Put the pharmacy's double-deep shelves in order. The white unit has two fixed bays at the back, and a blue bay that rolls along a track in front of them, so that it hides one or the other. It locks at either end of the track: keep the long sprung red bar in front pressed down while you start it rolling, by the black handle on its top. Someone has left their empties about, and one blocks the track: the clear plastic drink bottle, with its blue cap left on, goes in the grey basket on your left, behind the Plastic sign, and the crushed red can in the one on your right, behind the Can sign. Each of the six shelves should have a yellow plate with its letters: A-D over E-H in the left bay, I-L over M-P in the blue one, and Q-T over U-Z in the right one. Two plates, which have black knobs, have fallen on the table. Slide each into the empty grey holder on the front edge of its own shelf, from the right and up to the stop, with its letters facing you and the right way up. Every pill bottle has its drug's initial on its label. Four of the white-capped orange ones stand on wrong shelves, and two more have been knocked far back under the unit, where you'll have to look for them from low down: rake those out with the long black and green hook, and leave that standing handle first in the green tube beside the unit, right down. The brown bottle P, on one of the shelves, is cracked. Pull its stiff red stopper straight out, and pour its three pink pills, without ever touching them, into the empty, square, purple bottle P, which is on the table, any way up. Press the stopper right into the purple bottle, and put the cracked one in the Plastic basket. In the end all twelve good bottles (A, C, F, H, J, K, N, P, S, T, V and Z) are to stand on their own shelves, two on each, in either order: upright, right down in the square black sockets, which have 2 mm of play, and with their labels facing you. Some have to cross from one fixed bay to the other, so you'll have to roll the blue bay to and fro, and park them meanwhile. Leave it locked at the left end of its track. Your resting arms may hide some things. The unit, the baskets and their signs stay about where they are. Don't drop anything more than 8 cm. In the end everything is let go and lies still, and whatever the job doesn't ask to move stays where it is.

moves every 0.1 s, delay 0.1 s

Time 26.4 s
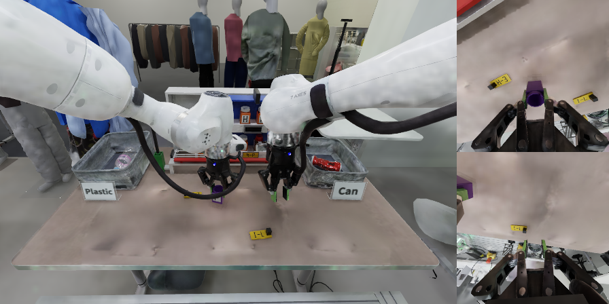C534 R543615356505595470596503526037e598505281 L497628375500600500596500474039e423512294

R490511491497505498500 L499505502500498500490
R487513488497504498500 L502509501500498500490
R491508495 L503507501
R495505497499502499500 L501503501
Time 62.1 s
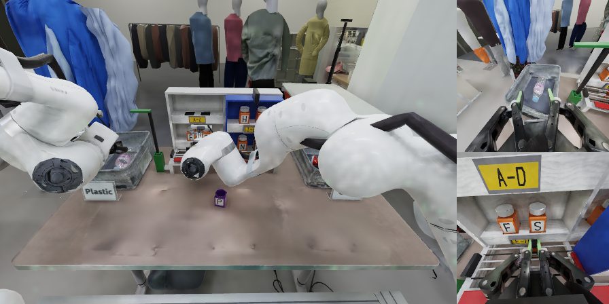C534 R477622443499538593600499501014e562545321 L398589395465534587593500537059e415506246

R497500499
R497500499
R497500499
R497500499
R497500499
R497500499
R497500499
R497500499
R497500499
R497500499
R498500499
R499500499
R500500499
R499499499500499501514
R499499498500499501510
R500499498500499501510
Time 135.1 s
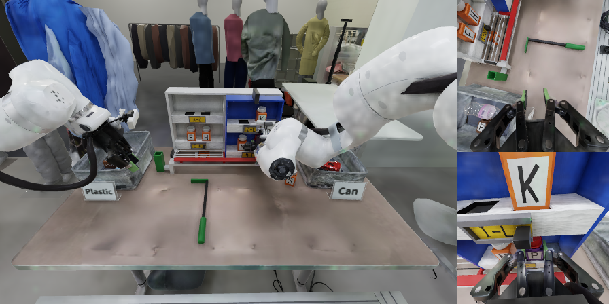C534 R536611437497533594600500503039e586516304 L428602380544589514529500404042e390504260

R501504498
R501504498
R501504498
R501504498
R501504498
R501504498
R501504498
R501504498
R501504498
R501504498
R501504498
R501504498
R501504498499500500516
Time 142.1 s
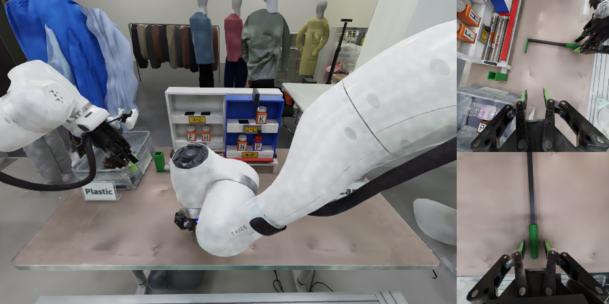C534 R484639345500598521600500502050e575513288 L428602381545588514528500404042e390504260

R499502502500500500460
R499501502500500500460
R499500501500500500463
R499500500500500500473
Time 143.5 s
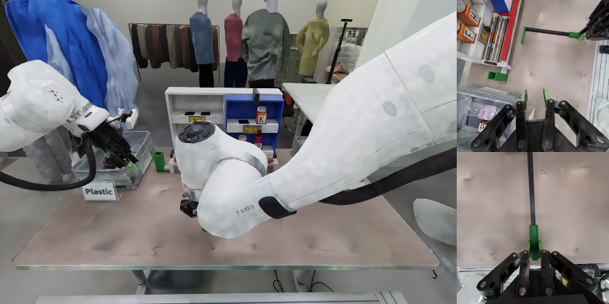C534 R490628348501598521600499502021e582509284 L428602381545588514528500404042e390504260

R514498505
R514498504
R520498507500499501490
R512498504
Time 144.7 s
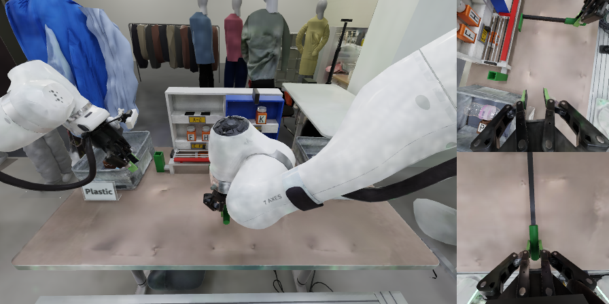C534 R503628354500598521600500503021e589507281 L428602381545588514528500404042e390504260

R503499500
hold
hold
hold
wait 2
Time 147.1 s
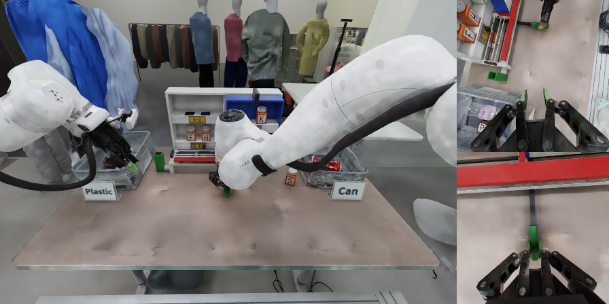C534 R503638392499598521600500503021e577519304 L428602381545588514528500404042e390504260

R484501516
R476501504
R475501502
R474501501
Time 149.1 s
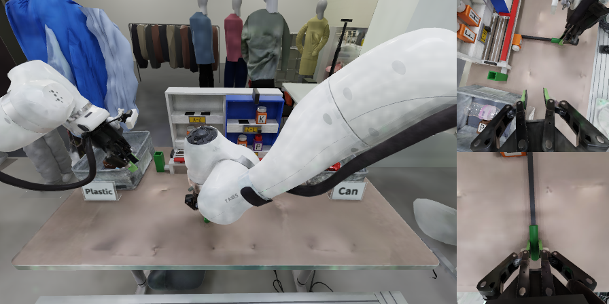C534 R487638361499598520600500503021e574515293 L428602381545588514528500404042e390504260

R501501471
R501501484
R502500486
R501500486
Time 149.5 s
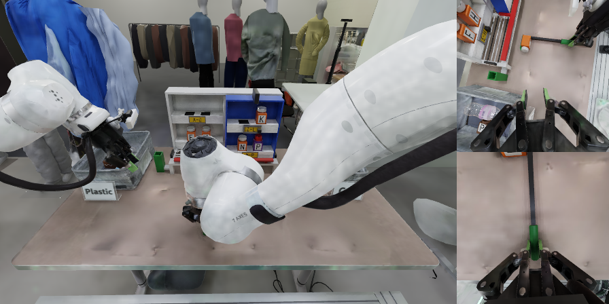C534 R487638351499598520600500503021e576513288 L428602381545588514528500404042e390504260

R501500481
R500500489
R501500494
R501501493
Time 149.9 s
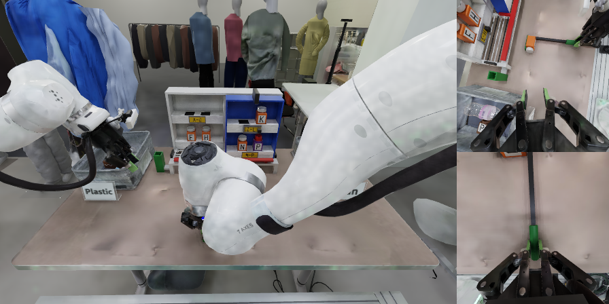C534 R488638346499598520600500503021e577512286 L428602381545588514528500404042e390504260

R501500490
R500500491
R500500494
R500500494
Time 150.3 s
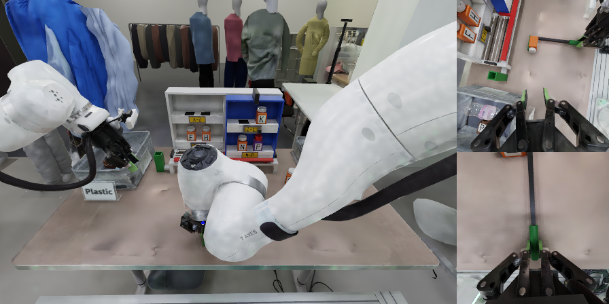C534 R488638342499598520600500503021e578511285 L428602381545588514528500404042e390504260

R501500493
R501500495
R500500498
hold
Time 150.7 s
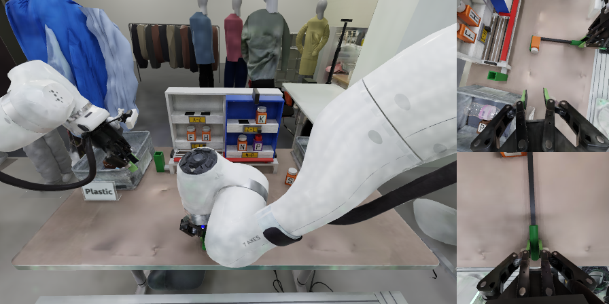C534 R488638340499598520600500503021e579511284 L428602381545588514528500404042e390504260

hold
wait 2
R500487501 L512505503501502496520
R500474502 L523509506501504493520
R509469504 L529514509501505491518
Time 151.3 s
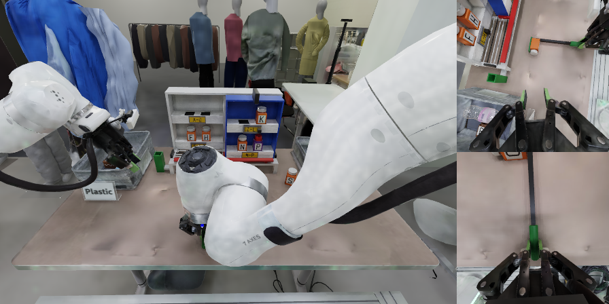C534 R488633341499598521600500503021e581510283 L433604381550586513526500403054e391504263

R516475505 L527513511502505491508
R526490506 L527511510502505490500
R530498506 L527512508502504490500
R533502506 L527512509502505490500
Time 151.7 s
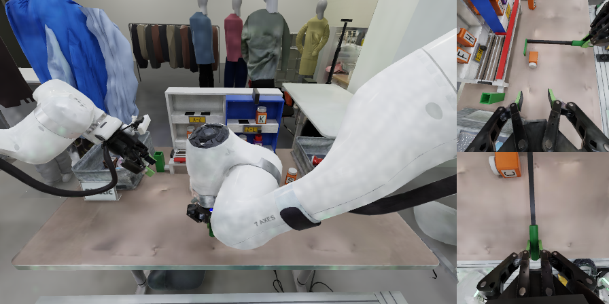C534 R495627343500598521600500503021e587507279 L443609384560579511519499402063e395504272

R532501507 L526512509502505490500
R532500506 L526513509501505491500
R531500505 L526515509501505491500
R531500506 L525517508502505491500
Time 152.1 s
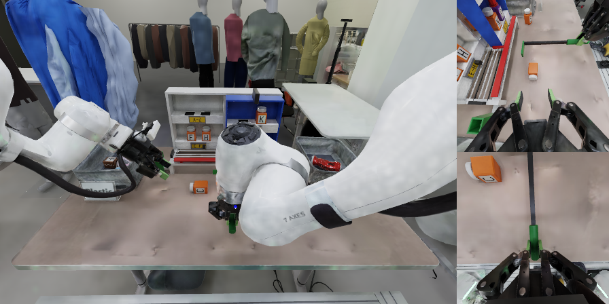C534 R509627346500598521600500503021e595505275 L454615387571570507511499401063e404506282

R531500507 L523518508502504490500
R532500507 L521518507502504490500
R532501506 L520518508502505491500
R531501506 L511511506501503495500
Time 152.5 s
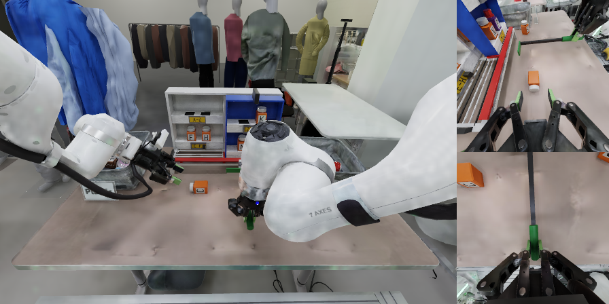C534 R524627349500598521600500503021e602504270 L465624390581558503503500400063e414510293

R531500506 L503502503
R531500506 L499495500
R531500506 L498498498
R518500504
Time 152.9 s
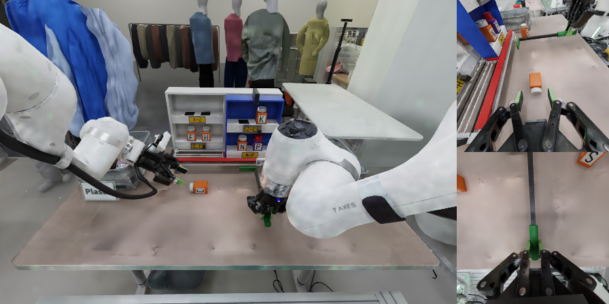C534 R535627352500598521600500502021e607503267 L465624391582557502503501400063e416512297

R515500504
R516500504
R522500505
R513499502
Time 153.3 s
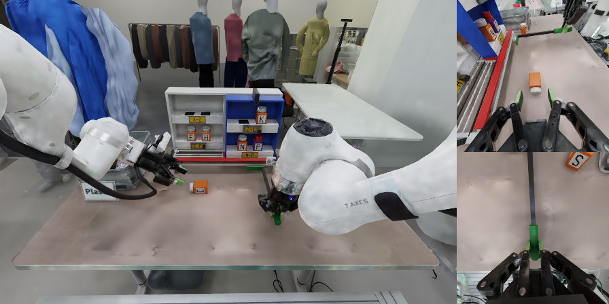C534 R543627354500598520600500502021e610503265 L465624391582557502503501400063e416512297

R508500501
R508500502
R511500503
R509500502
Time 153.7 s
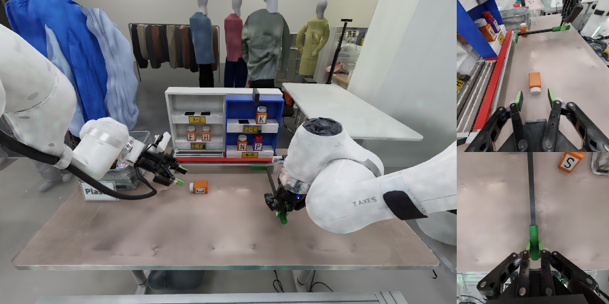C534 R547627354499598520600500503021e612503263 L465624391582557502503501400063e416512297

R507500502
R507500502
R508499502
R507500501
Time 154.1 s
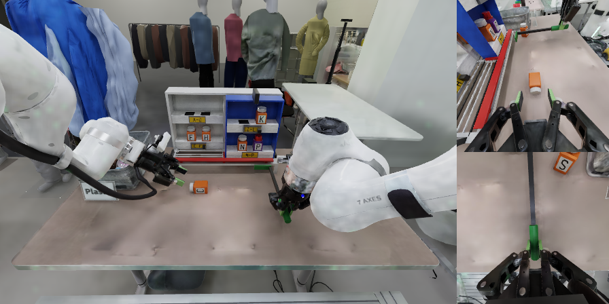C534 R550627355499598521600500503021e613504263 L465624391582557502503501400063e416512297

R504500501
hold
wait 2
R500513503 L507510501
R500526506 L514520501
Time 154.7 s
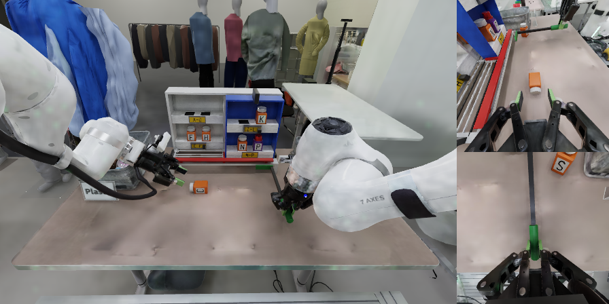C534 R551628355499598521600500503021e613504263 L466625391582557502503500400063e417512297

R499531515 L520525502
R498525522 L520521504
R498510530 L517513504
R498503533 L516512503
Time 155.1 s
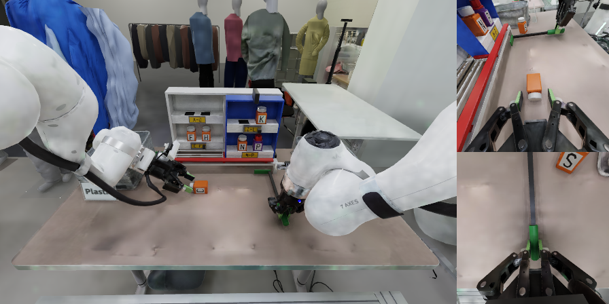C534 R551638362499598521600500503021e605504273 L473633391582558502502500400063e422515301

R498499535 L513509502
R498500533 L509507502
R498501533 L503503502500501500460
R498501533 L502502502500501500460
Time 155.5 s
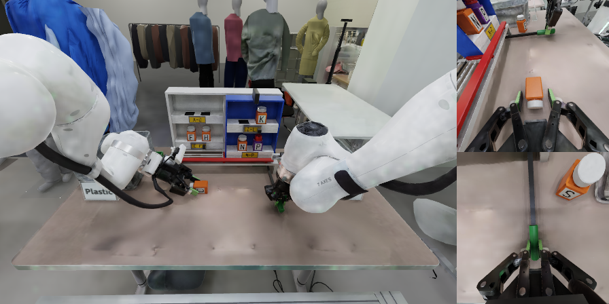C534 R551638376499598521600500503021e599505282 L477636391582558502502500400061e425517303

R498501533 L502501502500500500460
R498501533 L501501501500500499460
R498501533 L500501501500500499460
R498501534 L500501501500500499461
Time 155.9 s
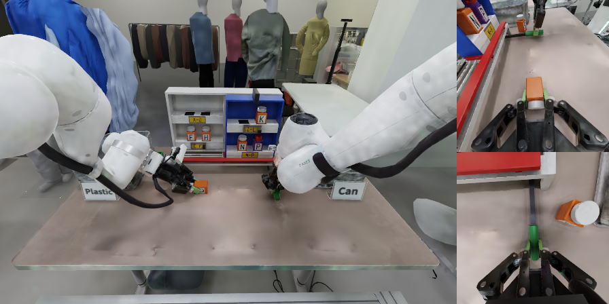C534 R550638390499598521600500503021e594508290 L477636391582558502502500400039e425517303

R491502526 L500488501500500500461
R485501518 L500474501500500501462
R477501506 L499469498499499507490
R475500501 L497476494498498513490
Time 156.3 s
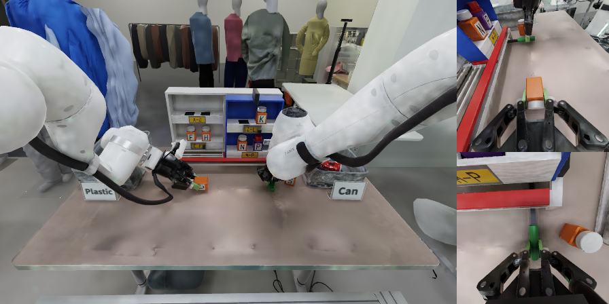C534 R547638399499598521600500503021e589511297 L477630392581559502502500400039e423515300

R473501498 L499491492497498517490
R474501499 L499497493497497518490
R480501495 L496501494497497519490
R484501489 L496499493497497519490
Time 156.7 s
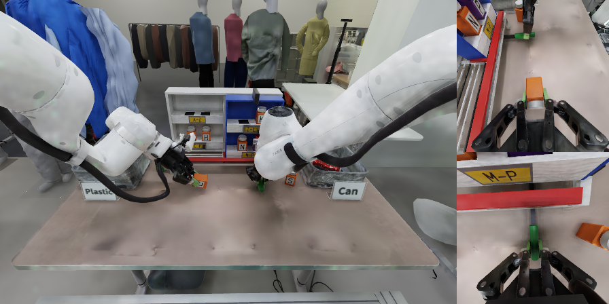C534 R536638399499598521600500503021e586513298 L477626390564577502506498400039e420510292

R493501479 L495499494496497519490
R498500473 L495499495497497519490
R502499470 L496499495497498519490
R501500471 L497499494497497519490
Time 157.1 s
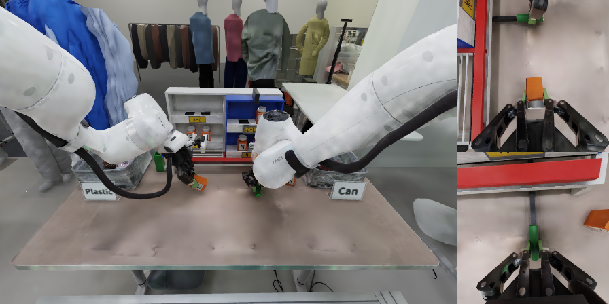C534 R533638390499598521600500503021e587511294 L476627387540591500511496401039e420509289

R500501472 L495499494497497519490
R500501472 L495500496497497519490
R501500471 L496500496497497519490
R501499471 L496499496497497519490
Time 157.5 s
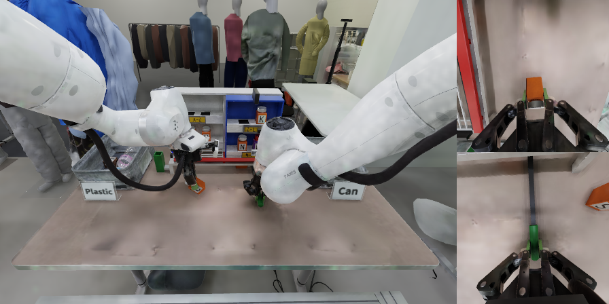C534 R534638379499598521600500503021e591508288 L474627385514599497516495401039e424510288

R500499471 L496498496497497519490
R500500472 L495498496497497519490
R500500471 L495499496497497519490
R501500471 L496499496497497519490
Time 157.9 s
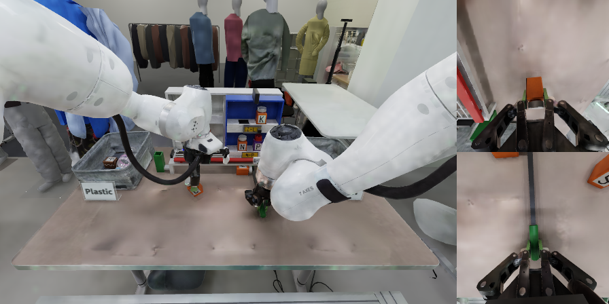C534 R534638367499598521600500503021e595506282 L473627382487599493521496402039e432514290

R500500470 L496498497497497519490
R500500470 L497497497497497519490
R500500469 L497497496497497519490
R501500469 L497498496497497519490
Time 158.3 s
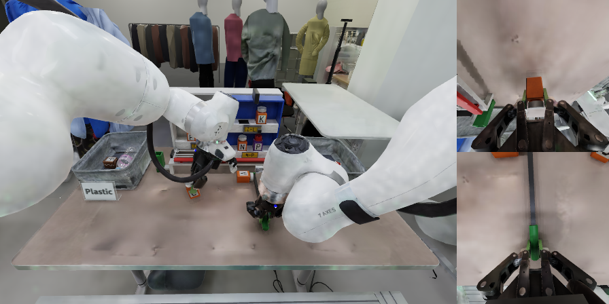C534 R534638355499598521600500503021e600504276 L472627380461591488526498403039e442520293

R501500482 L498498498499498511490
R501500485 L499503500499499506490
R500500485 L496504499499499504490
R500500479 L497507499499499505490
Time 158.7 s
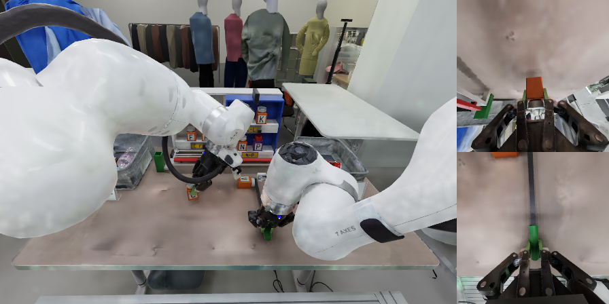C534 R535638347499598521600500503021e604504272 L471628379448584484528500404039e450526295

R500499487 L501505500500500503490
R501499492 L500502500
R500500492 L498501501
R500500489 L498503500
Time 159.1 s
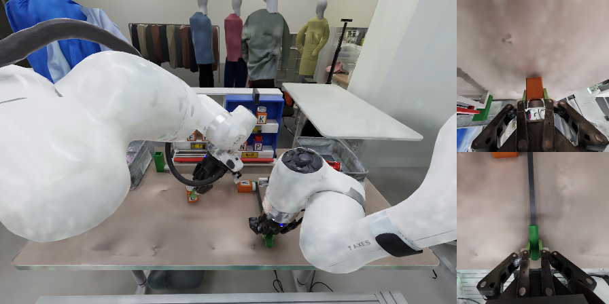C534 R535638341499598521600500503021e606503268 L471631379445582484528500404039e452528296

R500500490 L499504500
R501500492 L499504500
R500500492 L499503500
R500499492 L499503500
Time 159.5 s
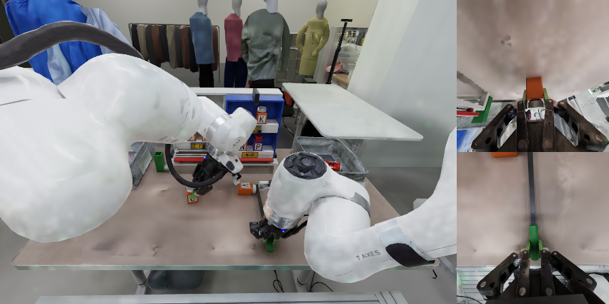C534 R535638338499598521600500503021e607503267 L471632379445582484528500404039e452529296

R500499494 L499503500
R500499497 L499503500
L499503500
L499503500
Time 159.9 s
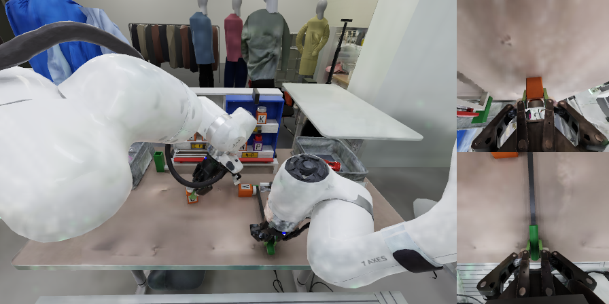C534 R535638337499598521600500503021e608503266 L471632379445582484528500404039e452529296

L499503500
L499503500
L499503500
L499503500
L499503500
L499503500
L499503500
L499503500
L499503500
L499503500
R501503502 L499503500
R503506504 L499503500
R503506505500500500522 L500503500500499500520
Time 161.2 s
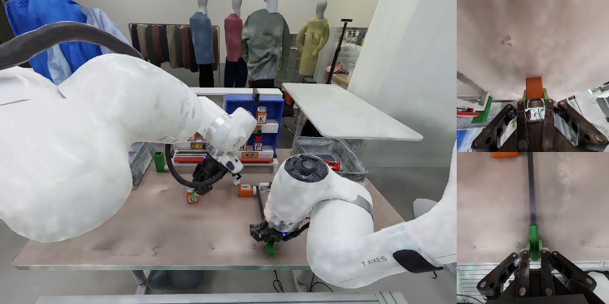C534 R535638336499598521600500503021e608503266 L471632379445582484528500404039e452529296

R501504504501500500522 L500502500500499500520
R500502502500500500522 L500502500500500500520
R500502501500500500514 L500501500500500500513
R501489499500499500505 L500485500
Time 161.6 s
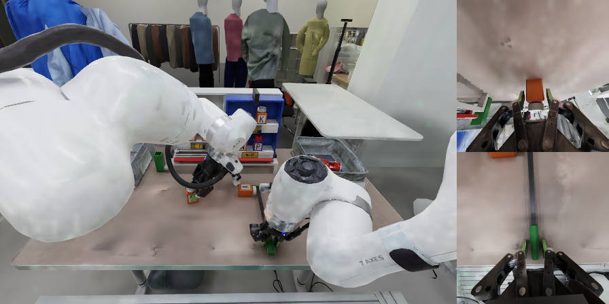C534 R535639337499598521600500502040e608503266 L471633379445582484528500404057e452529296

R502476497 L499471500
R506466497500499500500 L506464497502496499484
R510467499499497499500 L513470494504492498484
R512472503499496500500 L521479492506489497486
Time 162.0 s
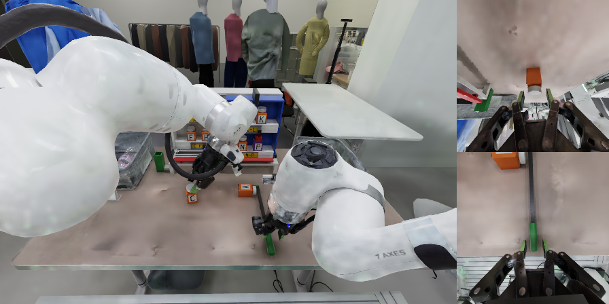C534 R537629337499598521600500504043e616504260 L473623378447583483533502406051e449526295

R512471505499496500500 L525482491507487496500
R515472505499496500500 L527483490507486495500
R517473505499497500500 L527485489507485495500
R520477507499496500500 L529491489506485496500
